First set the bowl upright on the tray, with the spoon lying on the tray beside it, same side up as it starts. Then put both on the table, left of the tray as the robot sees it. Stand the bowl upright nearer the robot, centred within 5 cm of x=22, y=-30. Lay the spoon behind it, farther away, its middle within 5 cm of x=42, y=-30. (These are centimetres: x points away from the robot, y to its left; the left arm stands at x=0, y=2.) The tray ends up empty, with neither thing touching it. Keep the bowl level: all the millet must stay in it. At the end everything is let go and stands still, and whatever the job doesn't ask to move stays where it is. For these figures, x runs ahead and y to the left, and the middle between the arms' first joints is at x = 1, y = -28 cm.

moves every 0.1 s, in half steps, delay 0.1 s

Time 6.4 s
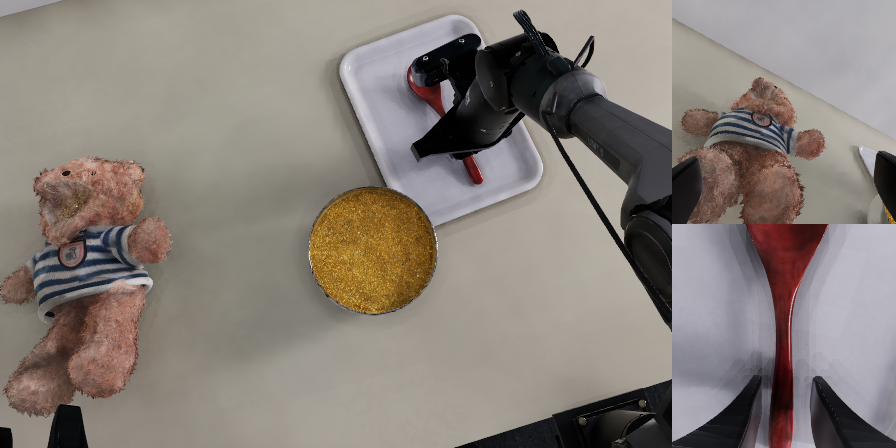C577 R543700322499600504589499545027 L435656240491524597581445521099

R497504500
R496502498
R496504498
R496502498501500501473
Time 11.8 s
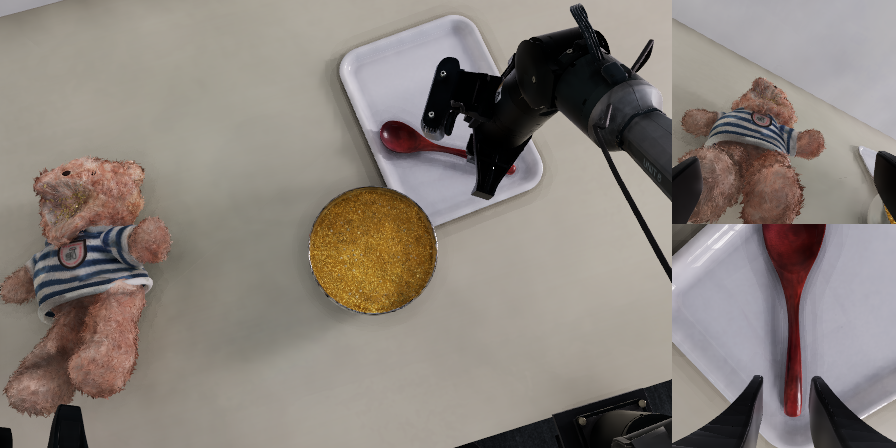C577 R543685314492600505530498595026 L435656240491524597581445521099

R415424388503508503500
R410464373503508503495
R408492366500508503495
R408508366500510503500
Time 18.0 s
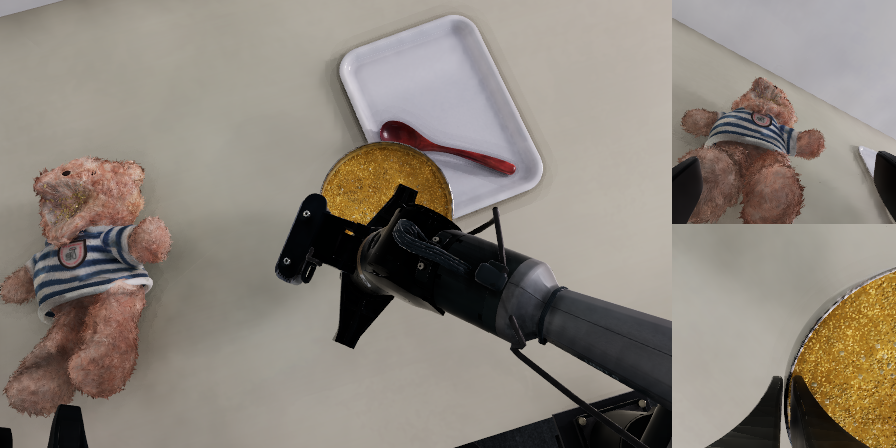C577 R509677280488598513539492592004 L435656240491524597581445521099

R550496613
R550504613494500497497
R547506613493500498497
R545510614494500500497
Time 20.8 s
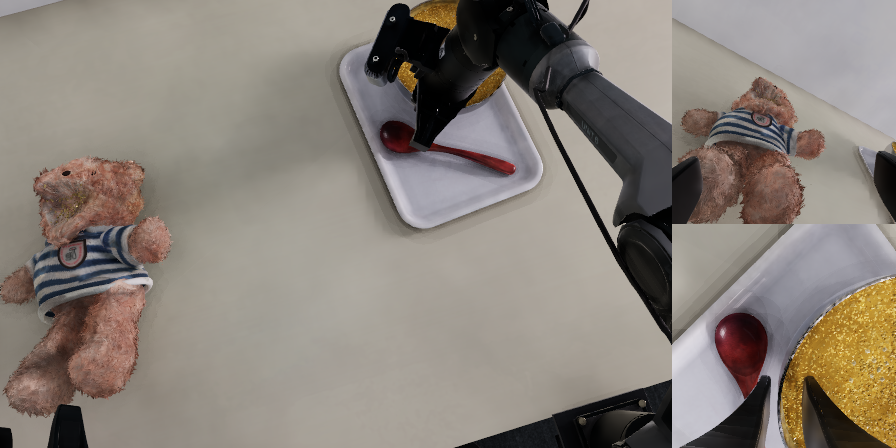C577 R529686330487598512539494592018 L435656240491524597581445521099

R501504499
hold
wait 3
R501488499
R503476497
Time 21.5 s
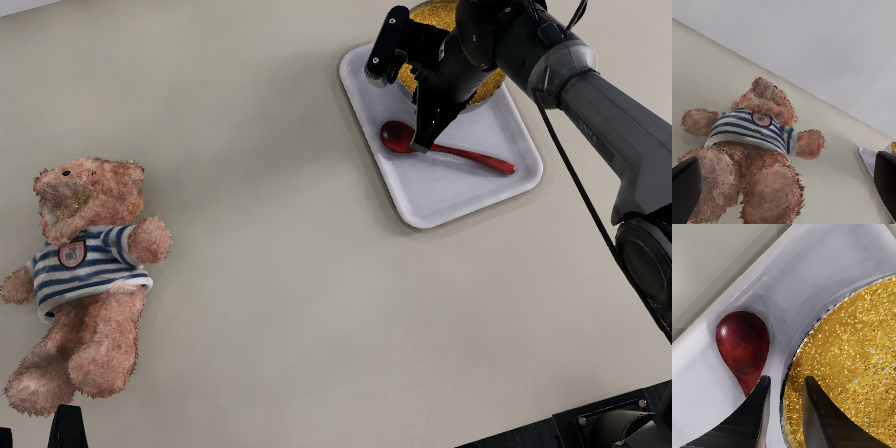C577 R529686329488599511539495592018 L435656240491524597581445521099

R506454494
R507432496
R526432486507498502500
R547444474508496500500
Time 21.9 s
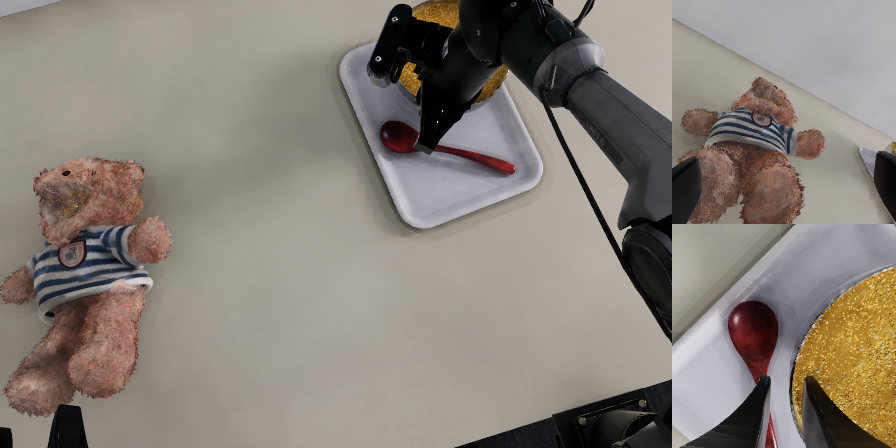C577 R530682327489599509539497592018 L435656240491524597581445521099

R577468454510492499506
R595484440513488499506
R583512451517486498506
R562534469518486499500
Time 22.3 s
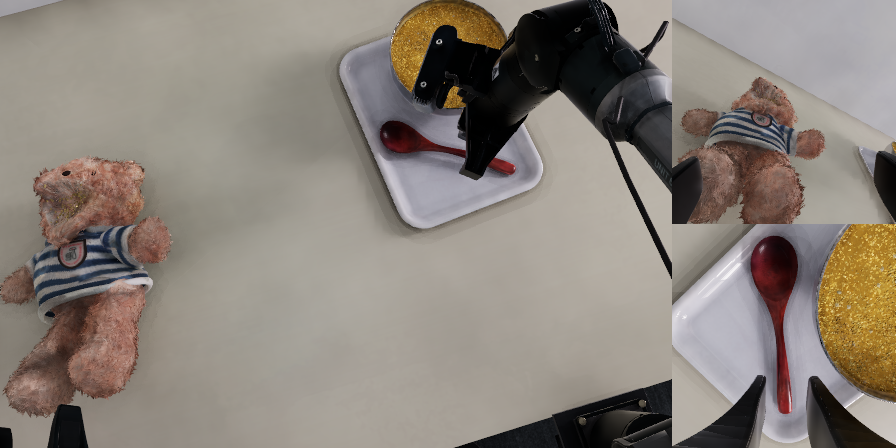C577 R542678318490599510535494593023 L435656240491524597581445521099

R533538491517488500500
R514534506514492500500
R504512513513496502500
R498502513510498502500
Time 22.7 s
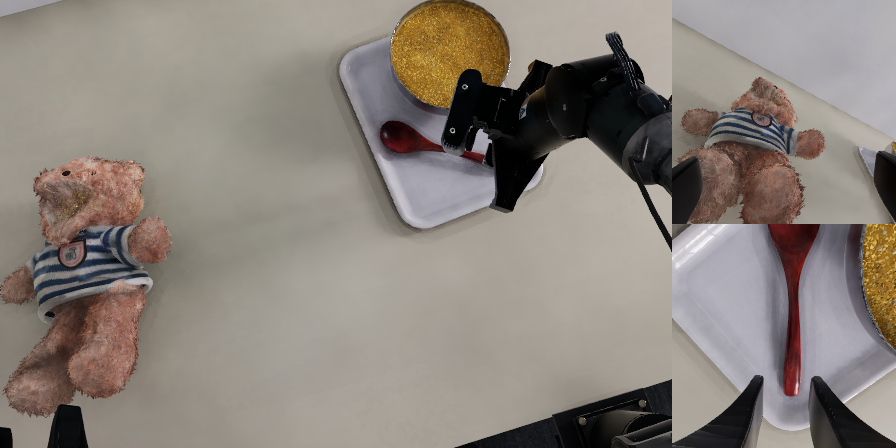C577 R548685314490598514529489595026 L435656240491524597581445521099

R500498508507498502500
R498496507
R498496507
R498496507
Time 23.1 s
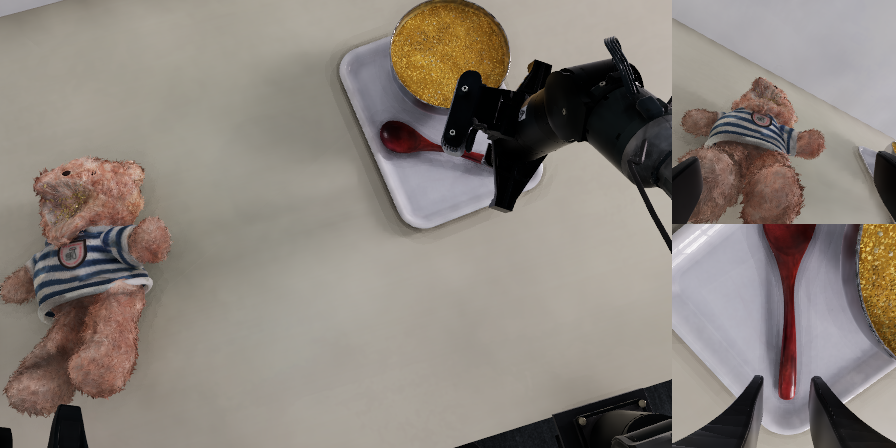C577 R548685314490598516529487595026 L435656240491524597581445521099

R500496506
R500496503
R500496503
R500496503
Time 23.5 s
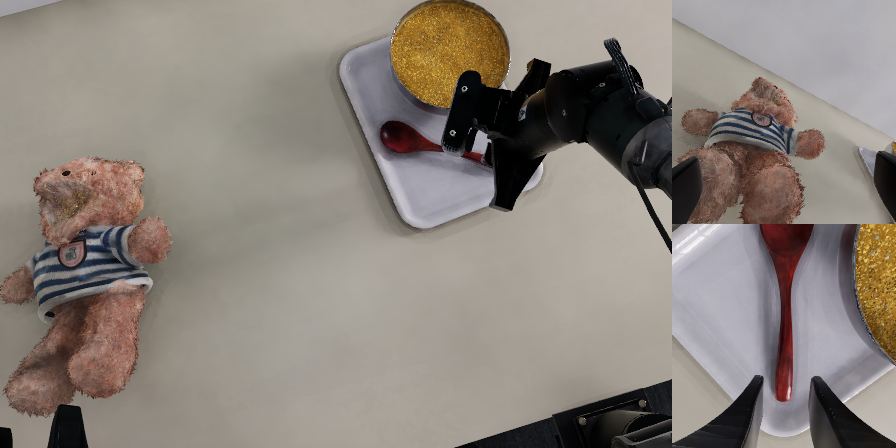C577 R548685315490598517528486595026 L435656240491524597581445521099

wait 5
R494516503499498501500
R490534507499496501500
R487558510
R487578510
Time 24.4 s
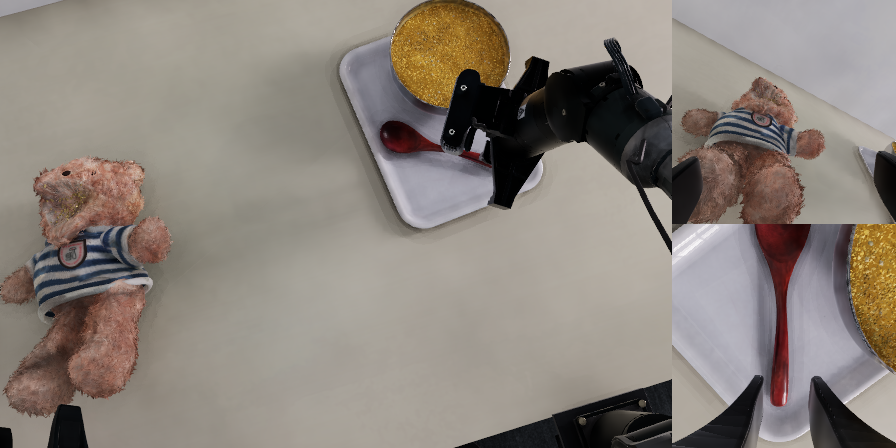C577 R547686316488598519527485595026 L435656240491524597581445521099

R489580505
R490574504
R492550500
R493530496
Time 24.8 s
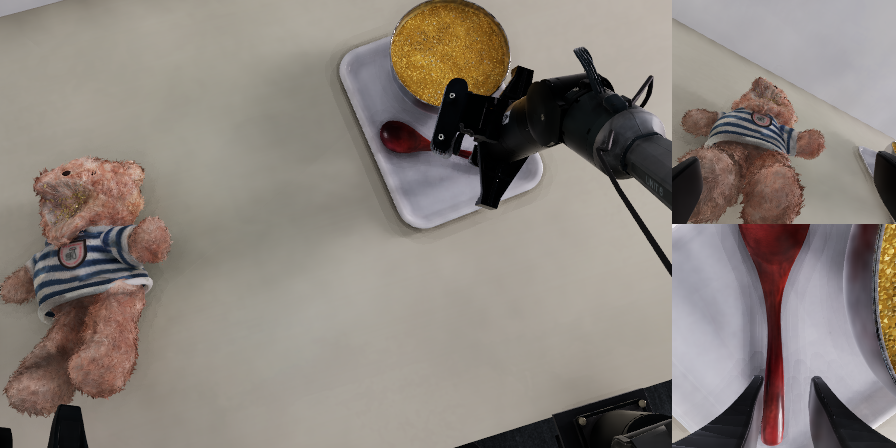C577 R546697318488598519528485595026 L435656240491524597581445521099

R495518491
R496518490
R497516491
R499514490
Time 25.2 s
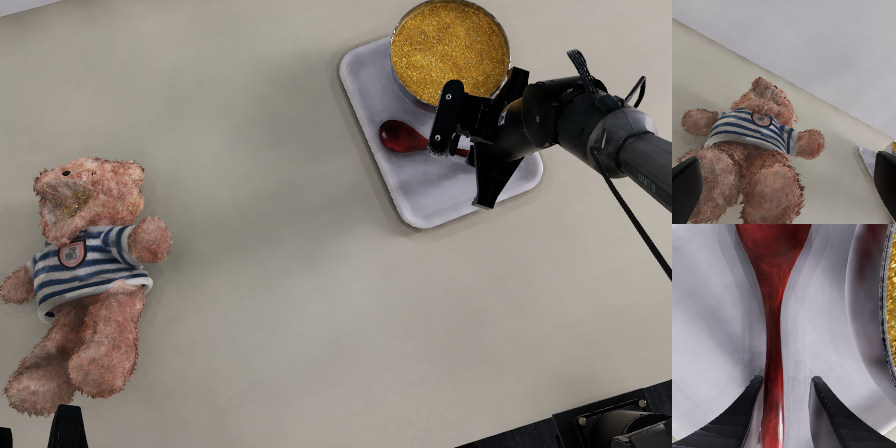C577 R546698319488597519527485595026 L435656240491524597581445521099

R500514492496498498475
R502512493497498497475
R501500499500500500487
R500498500500500500489
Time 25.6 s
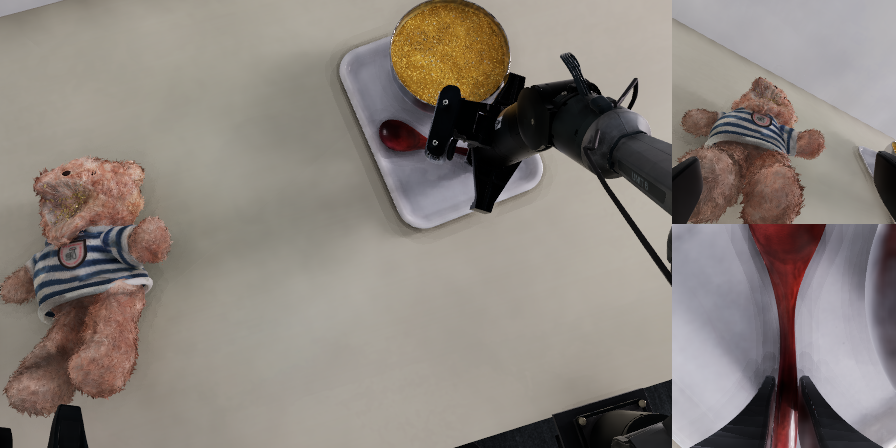C577 R545700318488598517527486595012 L435656240491524597581445521099

R500498500500500500489
R501498499500500500489
R502486493
R502474487
R502462482
R502452482
R502460490
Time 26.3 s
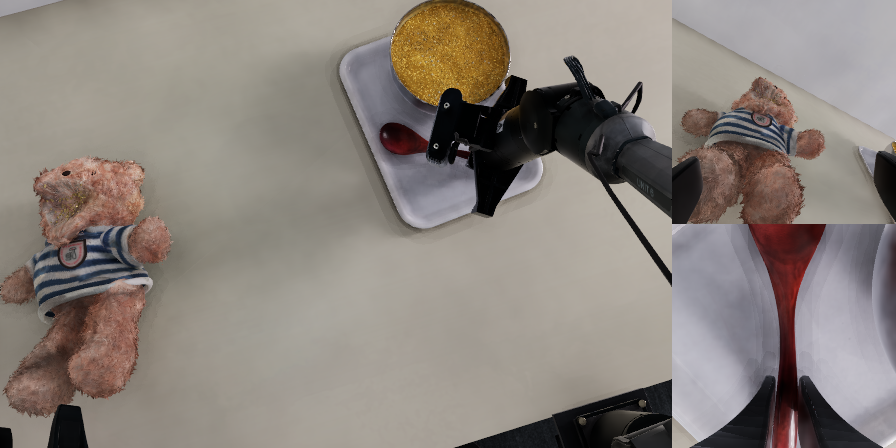C577 R546698316488598517527487595012 L435656240491524597581445521099

R502472496
R501482499
R501484501
R501484501
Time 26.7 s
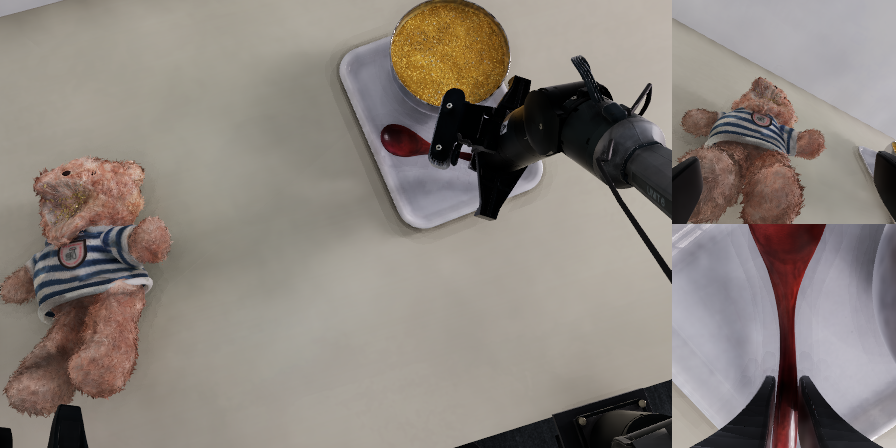C577 R546695314488598516527487596012 L435656240491524597581445521099

R501486501
R501488501
R501492501
R501496501
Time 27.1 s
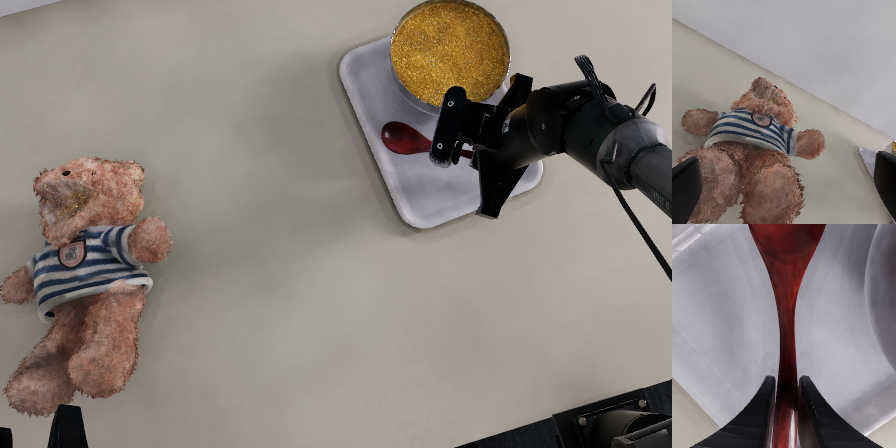C577 R546694315488598517527486595012 L435656240491524597581445521099

hold
hold
hold
hold
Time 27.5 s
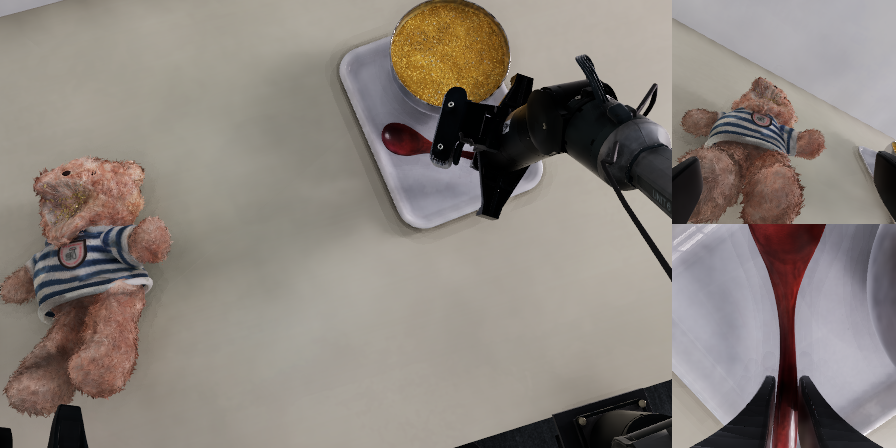C577 R546694314488598517527487595012 L435656240491524597581445521099

R484498501
R470498498501502499490
R436498494501506499490
R411498488500510500490
R379500483500514500490
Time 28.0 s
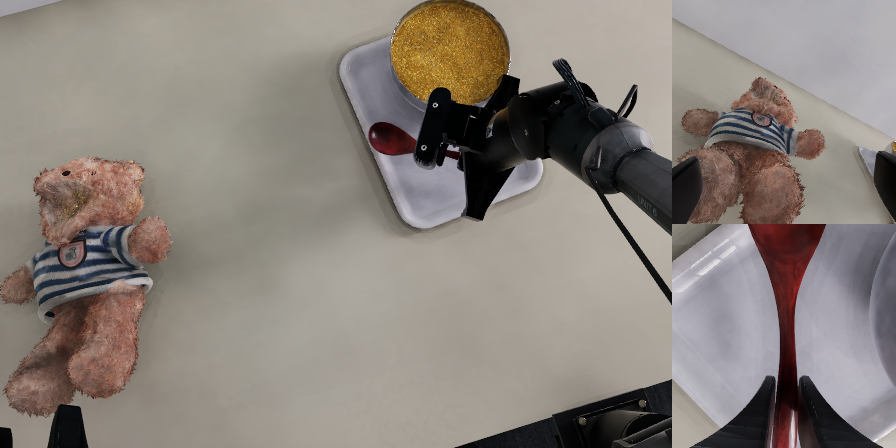C577 R540693314489598518528485595012 L435656240491524597581445521099

R359506480497518500490
R351508477496520498490
R352508478497520497490
R377516479497518497490
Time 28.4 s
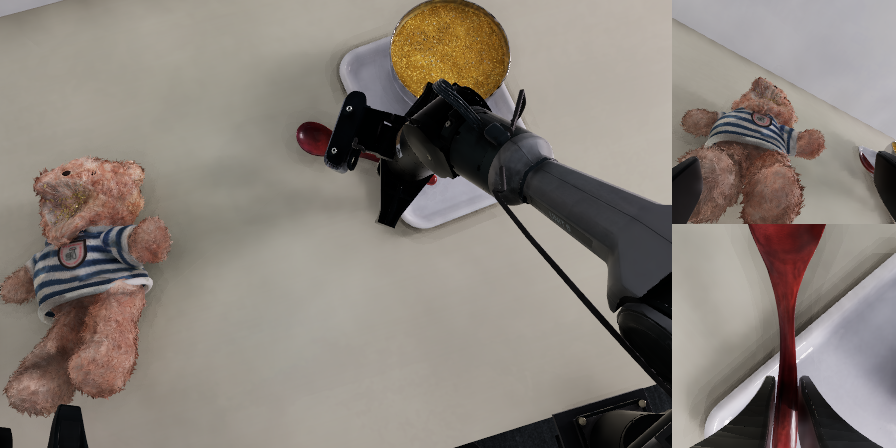C577 R516692311490598519535485592012 L435656240491524597581445521099

R401522484499518499490
R437536489497512497490
R462544495497508497490
R482548498
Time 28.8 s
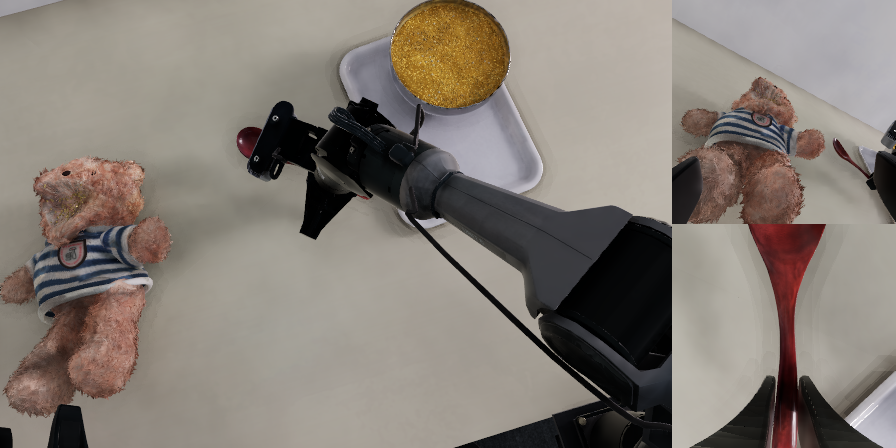C577 R500694309492598520542485589012 L435656240491524597581445521099

R492548500
R494534503
R493520504
R494512503
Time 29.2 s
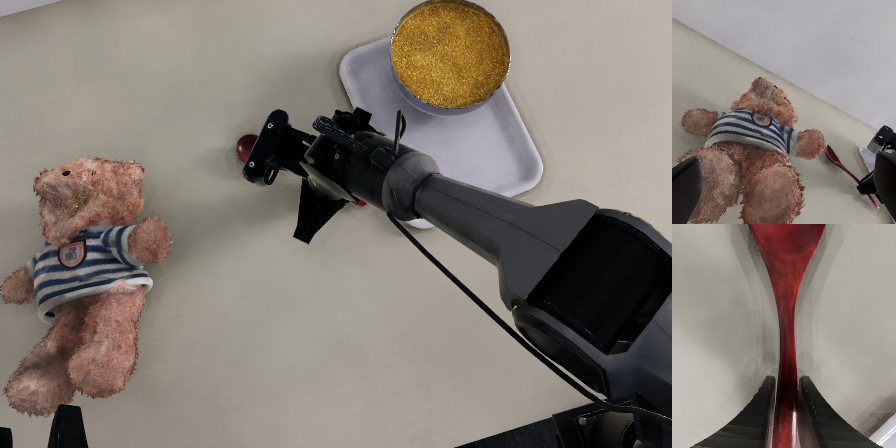C577 R499699308494598519544486589012 L435656240491524597581445521099

R496512501
R496512501501498501515
R496512501501498501515
R499510501500500500512
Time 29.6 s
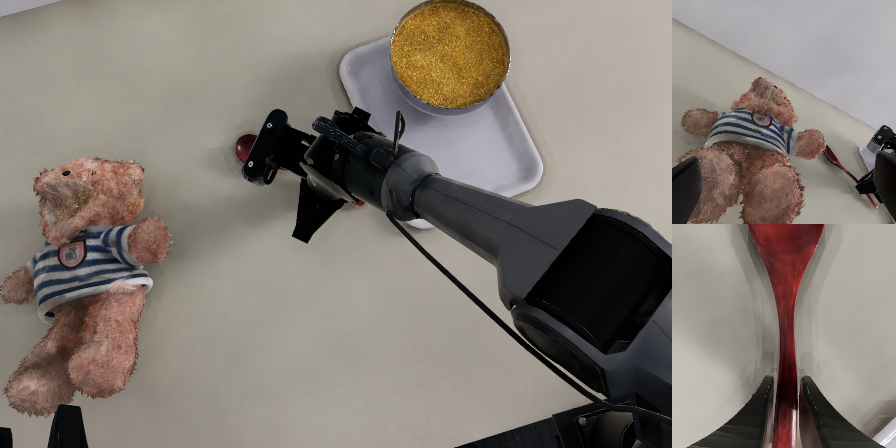C577 R498700309493598519544485589019 L435656240491524597581445521099

R501508499
R501506499
hold
hold
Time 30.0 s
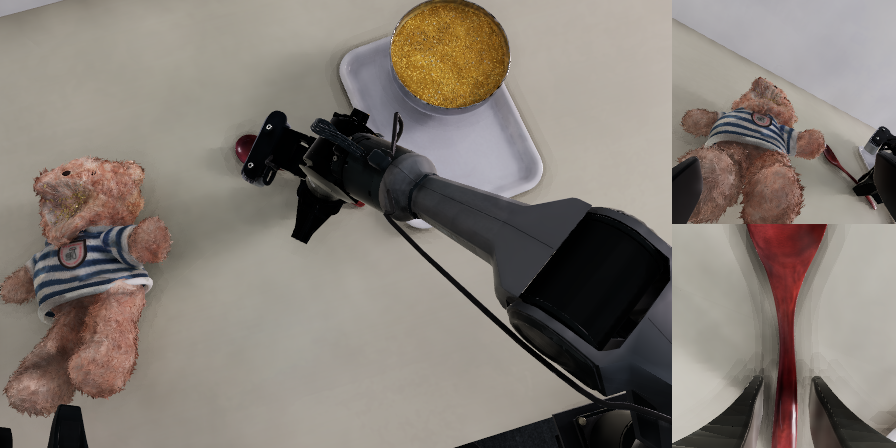C577 R498701309494598519543485589026 L435656240491524597581445521099

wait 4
R503486497
R503472494
R514442503501504501500
R524412510500508503500
R544388538500516508500
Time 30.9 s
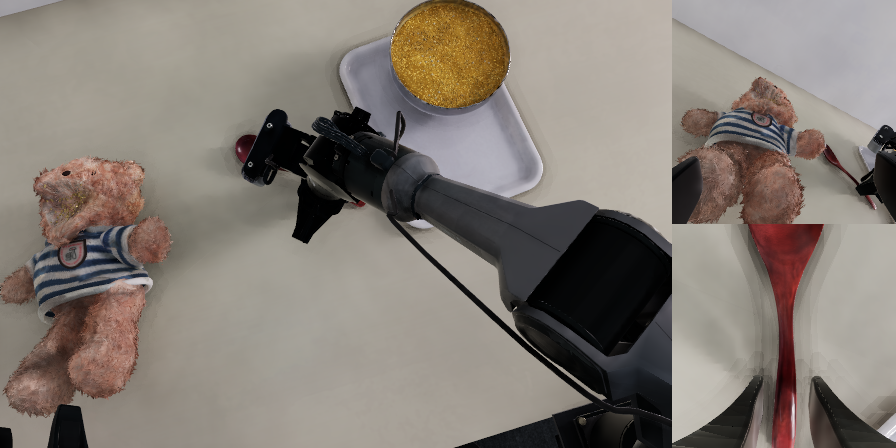C577 R499697308494598520544485589026 L435656240491524597581445521099

R562376562498524513500
R582386585497532514495
R593400594498534516495
R591432587497530514495
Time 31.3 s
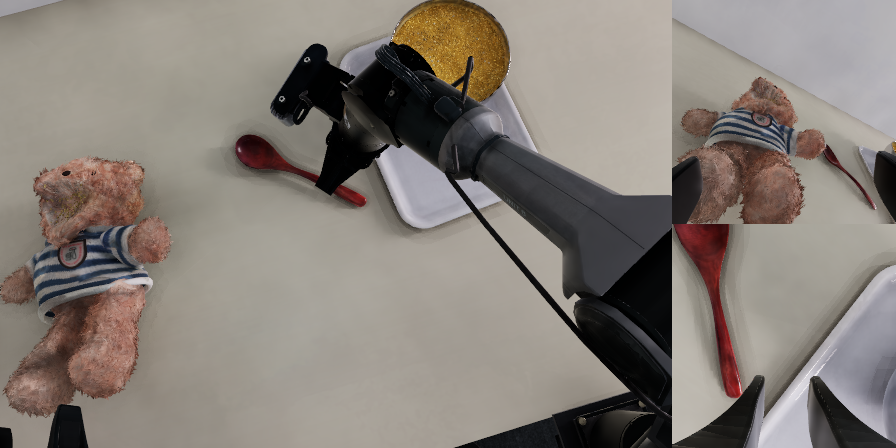C577 R509681319492598520556488582023 L435656240491524597581445521099

R585456577497524511500
R562474557498516510500
R543486539498510507500
R521496519497506506500
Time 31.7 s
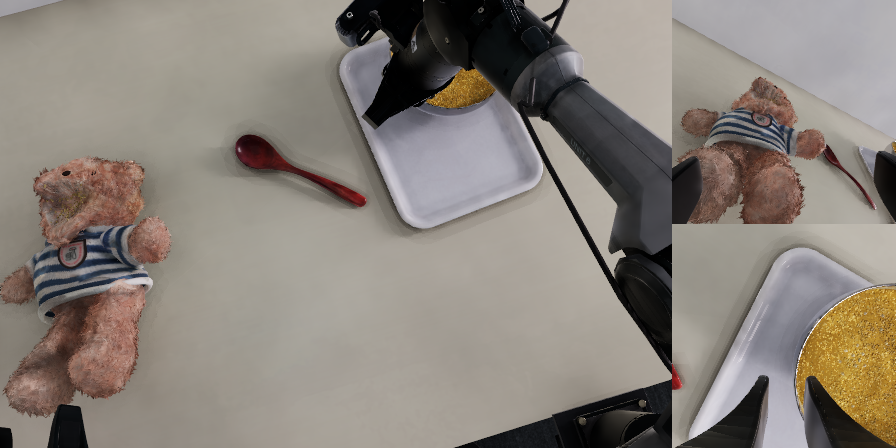C577 R522674332489597522568491573020 L435656240491524597581445521099

R507498507
hold
R500496500
R501496501
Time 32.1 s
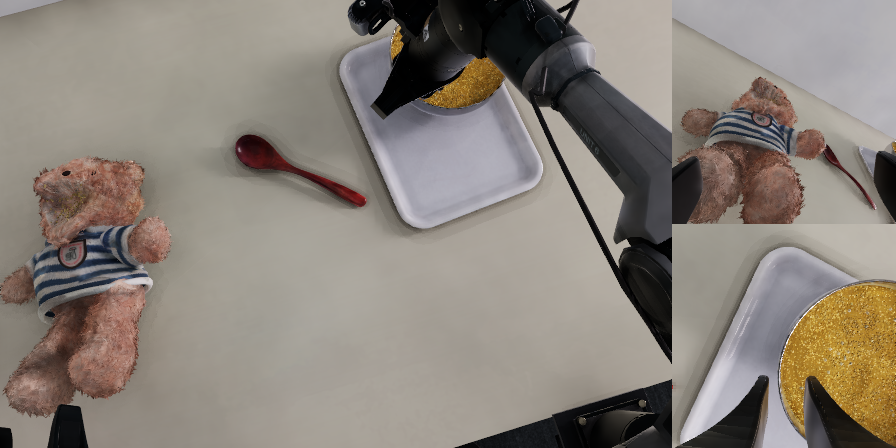C577 R524674334489597521569492572020 L435656240491524597581445521099

R500496500
hold
hold
hold
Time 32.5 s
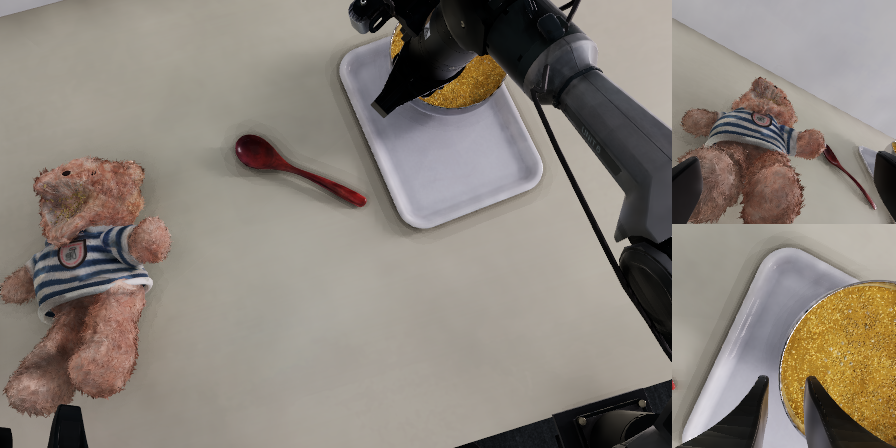C577 R524674334488597521570494572020 L435656240491524597581445521099

hold
R501514499
R500528497
R500550497
R499564499
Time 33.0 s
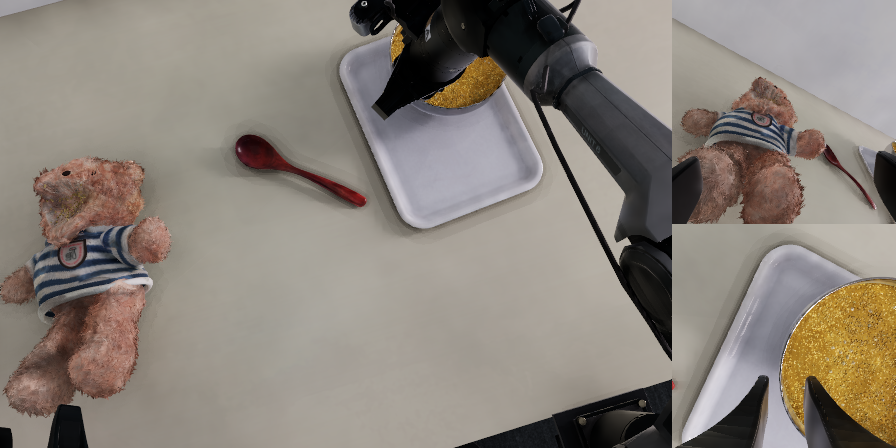C577 R524675333488597520570494572020 L435656240491524597581445521099

R499564501
R496556501
R496534501
R496518501
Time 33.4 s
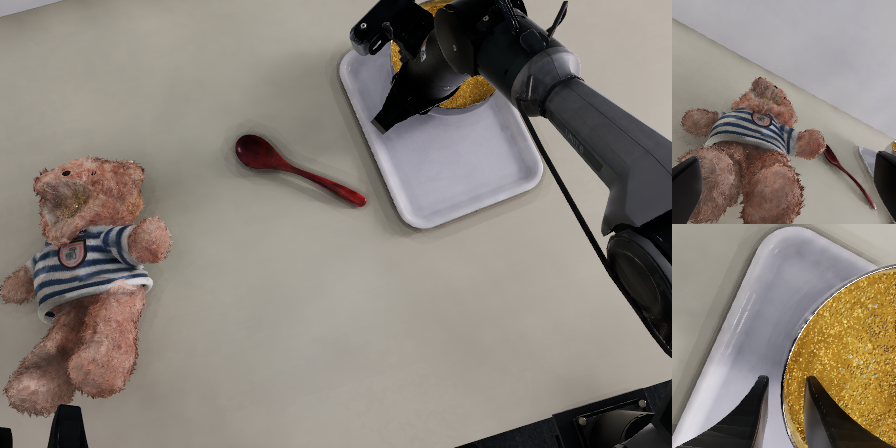C577 R525685333488597519570494571020 L435656240491524597581445521099

R496506501
R496504501
R496504498
R496504498
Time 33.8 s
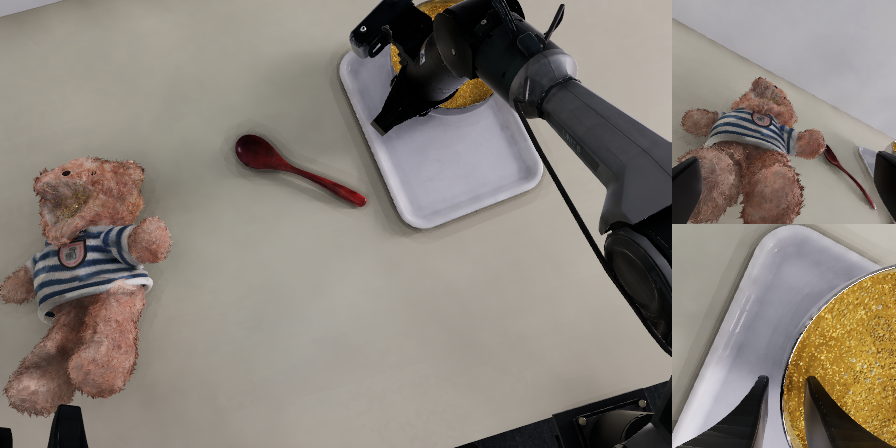C577 R524686333488597520570494571020 L435656240491524597581445521099

R497504500500498500481
R497502500500498500481
R497500500500498500493
hold
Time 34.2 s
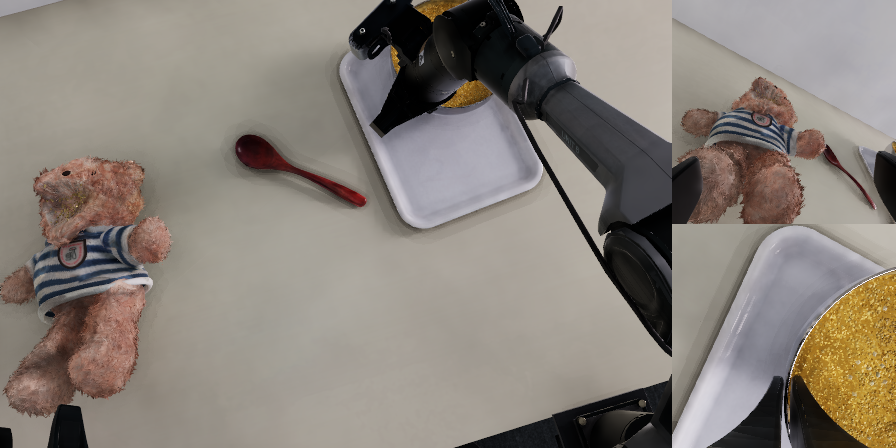C577 R524686333488597520569494572003 L435656240491524597581445521099

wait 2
R500488500
R500474500
R500462500
R499450501
R498454504
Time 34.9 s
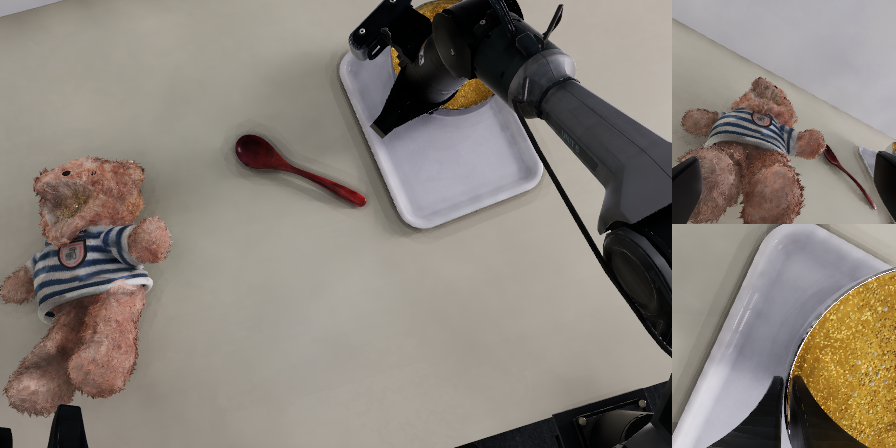C577 R524686332489598517569495572003 L435656240491524597581445521099

R496456510507502502498
R494458517511502503498
R494458517513502505498
R495460518513500505498
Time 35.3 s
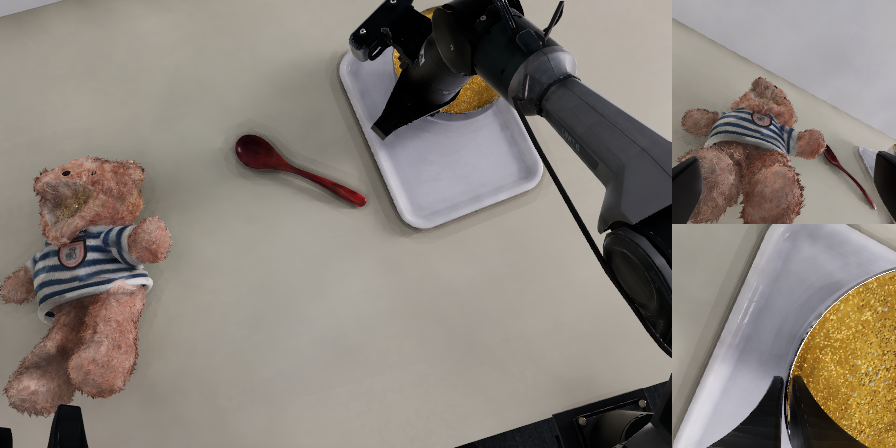C577 R525685330490598515570497572003 L435656240491524597581445521099

R495460518513500505498
R495462518511500503498
R495466515511500503498
R497478511507500502498
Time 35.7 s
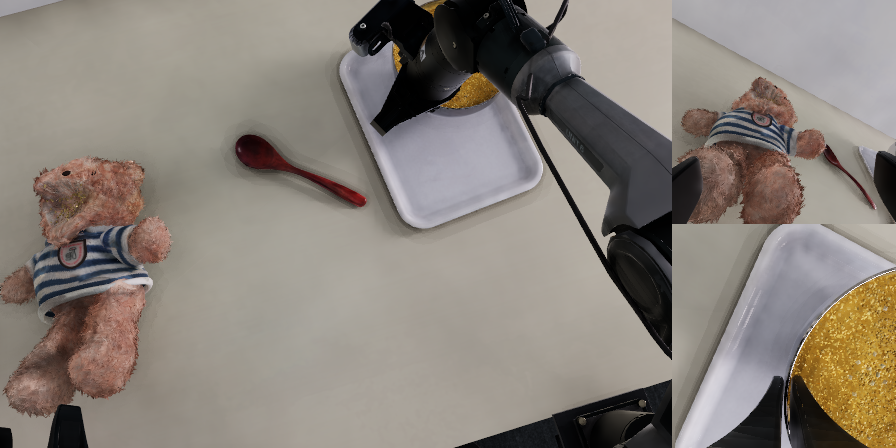C577 R524683332489598517570496571003 L435656240491524597581445521099

R500492506
hold
hold
hold
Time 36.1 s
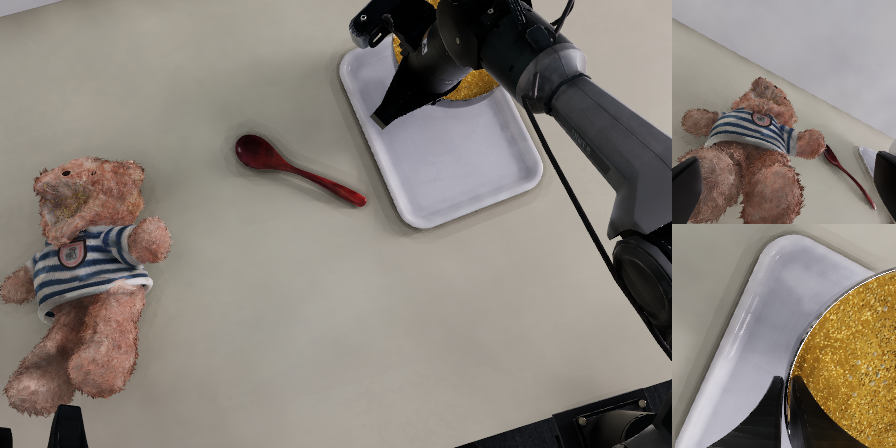C577 R524680333488597520570494571003 L435656240491524597581445521099

hold
R496502490
R491502479
R480502453
R472502430
R461500404
R456500390
